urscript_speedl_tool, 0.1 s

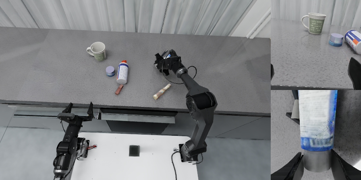R 162 752 596, -18 82 55, 51 56 -66, 34. L -268 717 301, 7 10 99, 100 -6 -6, 99. Camera 795, 2 88 48, 100 -2 0

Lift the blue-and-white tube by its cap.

speedl(in_tool([-0.016, 0.002, -0.004, 0.39, 0.12, -0.56]), a=5) # right
rq_move(255) # right
speedl(in_tool([0.002, 0.003, 0.001, -0.01, -0.01, -0.04]), a=5) # left
rq_move(0) # left
